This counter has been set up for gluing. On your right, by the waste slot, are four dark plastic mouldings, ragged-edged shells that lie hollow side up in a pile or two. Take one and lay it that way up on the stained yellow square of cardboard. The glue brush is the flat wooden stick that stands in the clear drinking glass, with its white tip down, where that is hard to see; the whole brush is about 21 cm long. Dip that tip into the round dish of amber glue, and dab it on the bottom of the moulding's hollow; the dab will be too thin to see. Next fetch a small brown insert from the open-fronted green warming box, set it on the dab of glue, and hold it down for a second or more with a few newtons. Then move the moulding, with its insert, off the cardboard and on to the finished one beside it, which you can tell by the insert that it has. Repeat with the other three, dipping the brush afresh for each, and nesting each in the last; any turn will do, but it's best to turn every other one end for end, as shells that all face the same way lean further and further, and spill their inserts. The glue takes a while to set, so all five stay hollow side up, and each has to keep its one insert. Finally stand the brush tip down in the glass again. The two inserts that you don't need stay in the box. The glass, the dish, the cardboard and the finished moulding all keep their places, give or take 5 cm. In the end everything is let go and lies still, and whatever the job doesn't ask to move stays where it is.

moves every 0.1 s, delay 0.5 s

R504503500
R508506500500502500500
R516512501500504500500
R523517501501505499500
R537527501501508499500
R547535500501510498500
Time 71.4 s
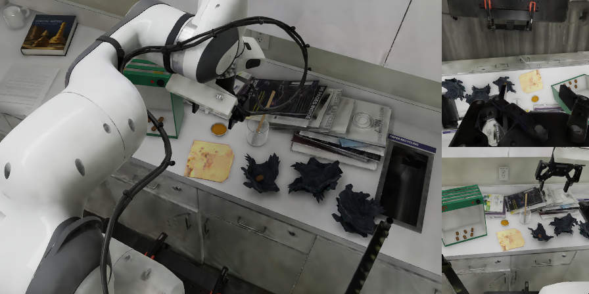C553 R498676404494600501413494548087e444603298

R559544500500513498494
R567551500500515498494
R572555501500516498493
R574557501500517498500
R575557502500517498495
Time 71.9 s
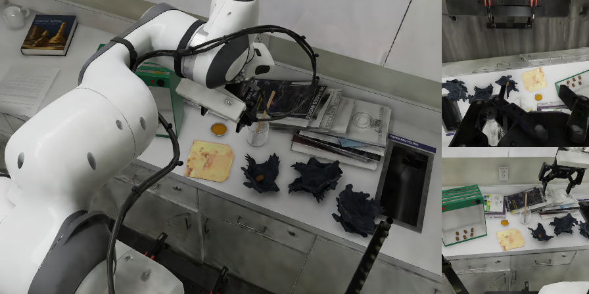C553 R504680405493600503415493552087e446602301

R575556503500517498500
R576554504500517498495
R576553506500518498500
R577553508501518498495
R577554509501518499500
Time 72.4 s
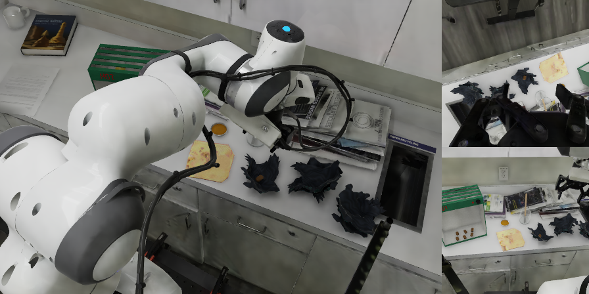C553 R528699404496600506426493567079e455601314

R578555509501518499495
R579556509501518499500
R580556510501518499495
R580557510501517499500
R581557510501517499500
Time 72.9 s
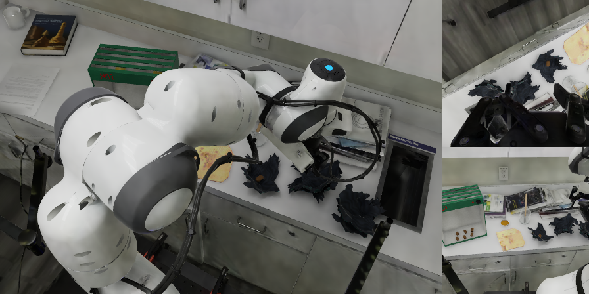C553 R555719403500600507441495581072e471604330

R581557509502517498500
R582557509502518498495
R582558509502518498495
R582558510502518498494
R583558511502518498500
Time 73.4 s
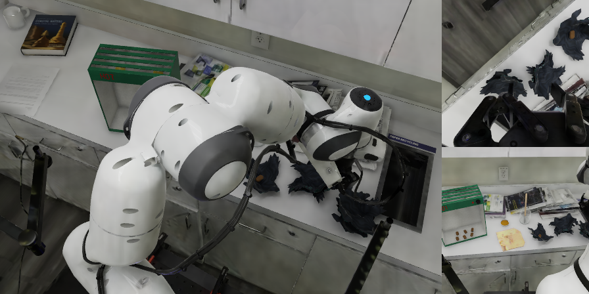C553 R582739403503600508460494591065e490616347

R577558511502517499500
R571558511502516500500
R555555511501511500500
R541552511501507500500
R526542511501504501500
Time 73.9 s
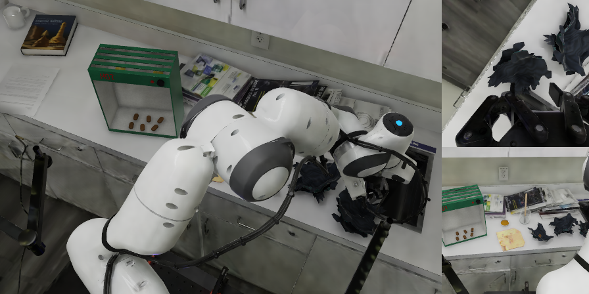C553 R609759403507599508480493598059e509637356

R515532511
R509518509
R506508506
R503501504
R501499502
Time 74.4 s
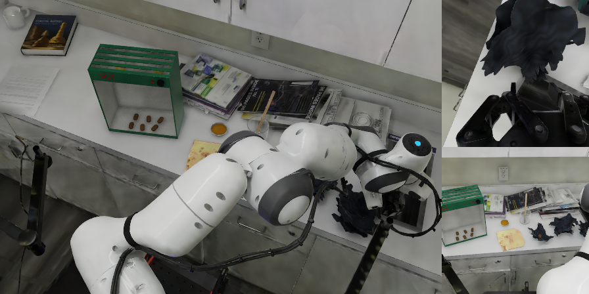C553 R629779404511599508495493600058e522664359

hold
hold
hold
hold
hold
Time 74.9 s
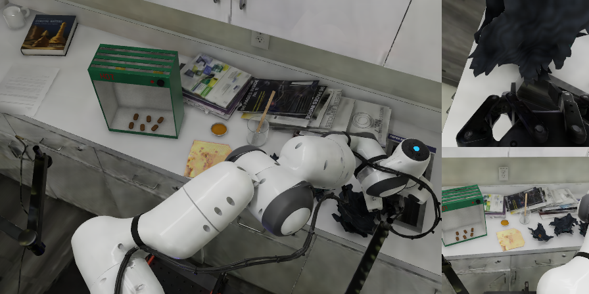C553 R633786406511599508495493600058e524675359

hold
hold
hold
hold
R500507500
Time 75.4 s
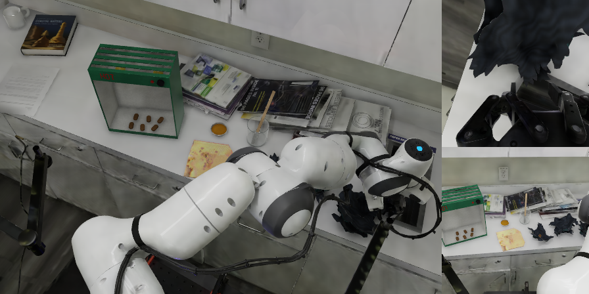C553 R633786406509599508497492600058e524676358

R500514501
R501521501
R502526502
R503525502
R504523503
R505519503
R505516504
R504510503
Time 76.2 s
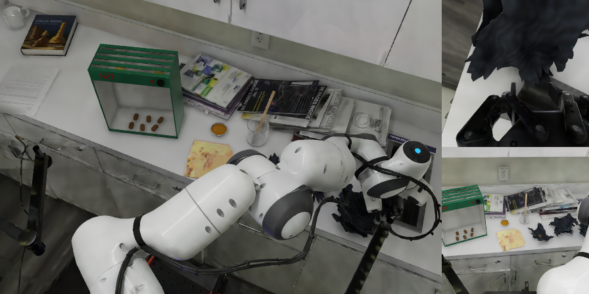C553 R632789406509599508497492600058e524679358

R503506502
R502503501
R501503501
R501502500500499500460
R501502500500499500460
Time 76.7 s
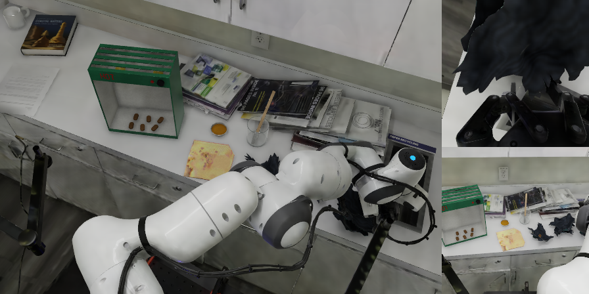C553 R633797407509599508497492600058e525687357

R500502499499499500460
R499504497499499500460
R498505495498499500462
R498505495498499500463
R498505494498499500464
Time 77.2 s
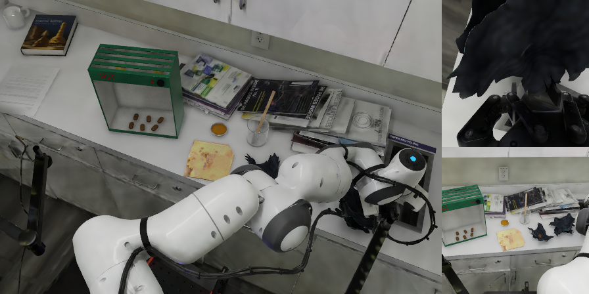C553 R633797408509599509497491600051e525690357

R498505495499500500464
R498504495
R498504495
R498504495
R498504495
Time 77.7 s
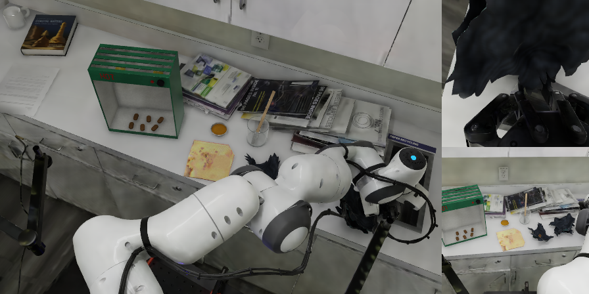C553 R634797409510599510496491600036e525690356

R498497495
R498489495
R498479495
R498469495
R498465497
R499462501
R498467503
R497473504
R496479505
R496482505
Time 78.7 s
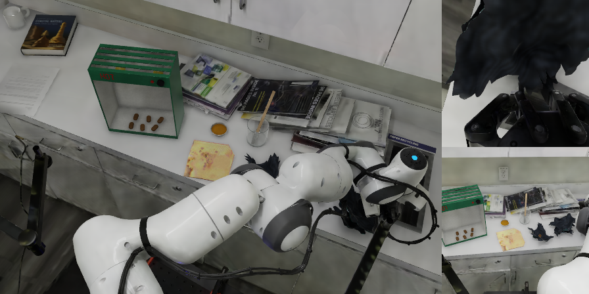C553 R634796407509599508497492600035e525688356

R497482506
R498483505
R498488502
R498495498
R499501496
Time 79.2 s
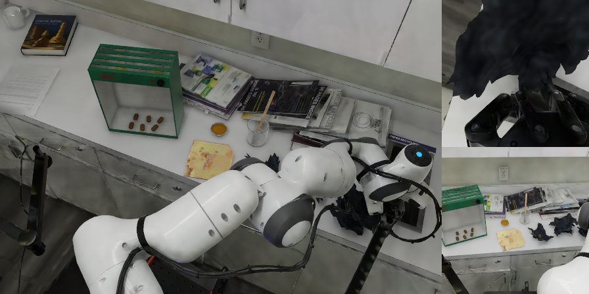C553 R634791406509599508498492600034e525683357

R500505496
R500505499
R501503501
R502501503
R502500503
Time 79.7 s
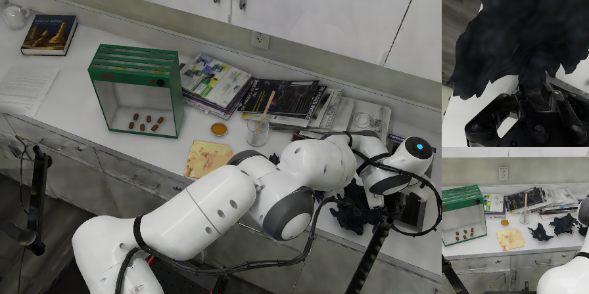C553 R633786408509599509496492600034e525678358

R502500503
R502500502
R502500502
R502500501
R502500501
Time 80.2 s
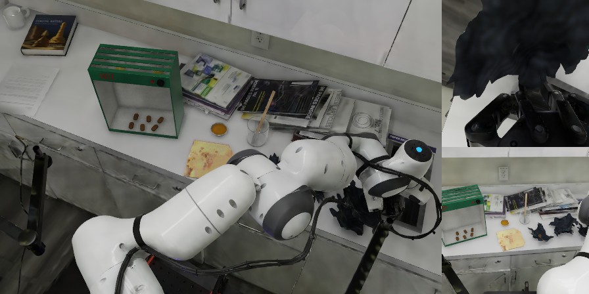C553 R633787407509599508497492600034e524677358

R502500501
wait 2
R500502500
R500503500
R500503500
hold
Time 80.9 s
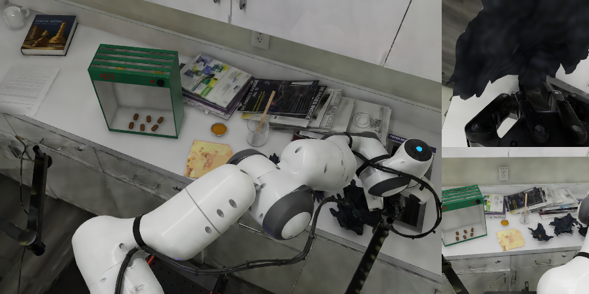C553 R633786407510599509496492600034e524677358

hold
hold
hold
hold
hold
hold
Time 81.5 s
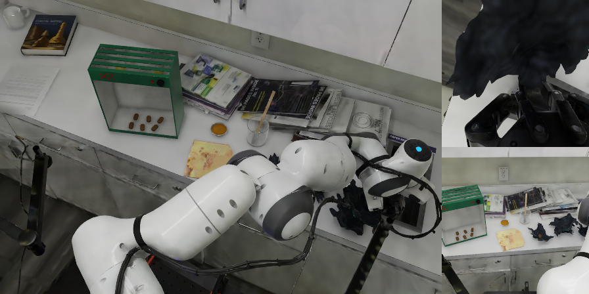C553 R633787407510599509496492600034e524678358

R497490500
R495481501
R485468508499500501490
R474458514
R456446521497500503490
R442437524497501505490
R432431525496502505490
R427428523496502505490
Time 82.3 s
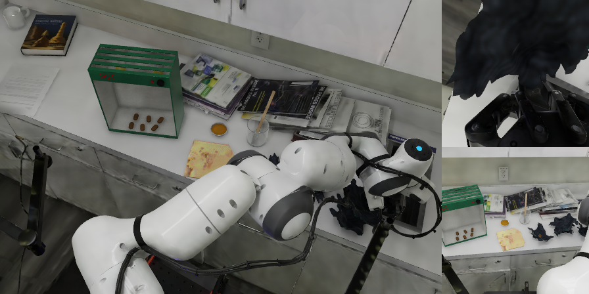C553 R634786408511599509496491600034e524677359

R422432521495502505490
R418437519495502505490
R413450520496502503490
R409461521497501502490
R405478521498501500490
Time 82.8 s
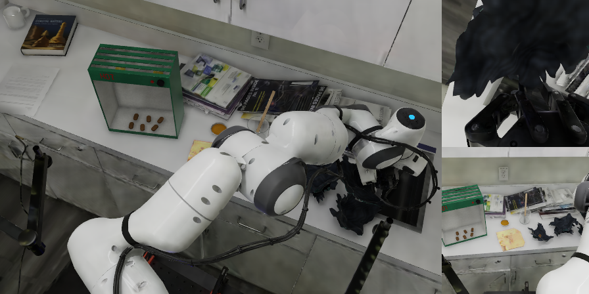C553 R624767421510599509494491599034e517661364

R404490522500500497490
R405500522501500495490
R406506521502500495490
R407507521502499495490
R409506522503499495490
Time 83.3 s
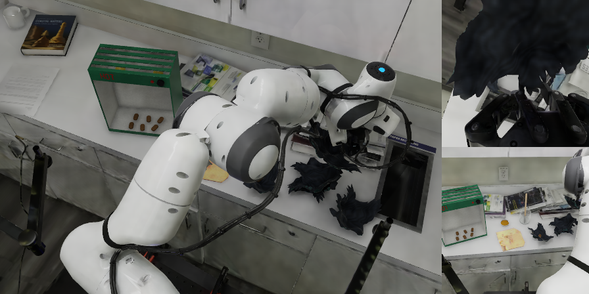C553 R598747436505600507494493600034e502640368

R410505524504499494490
R411504525504499494490
R411504526504499495490
R412504526504499495490
R416505526504499495490
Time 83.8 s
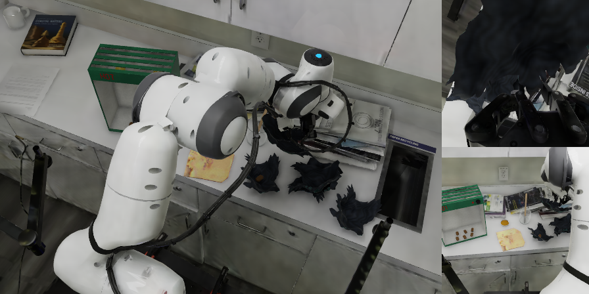C553 R566749451508599509492492599034e486630371

R419507525505499495490
R433516521508496492490
R446525517511493490490
R463540510516487486490
R474551506520483483490
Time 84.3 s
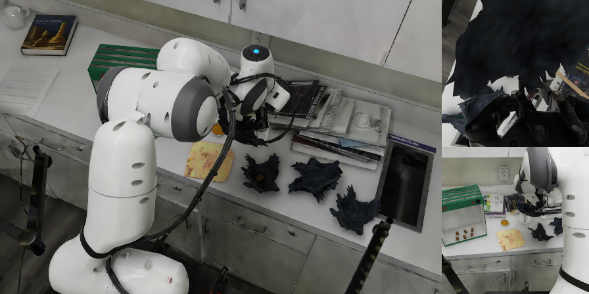C553 R534754466513598513490488599034e472627375

R481559502523480481490
R483563500523478481490
R485560500517482486490
R488555501511486490490
R491541504507491494490
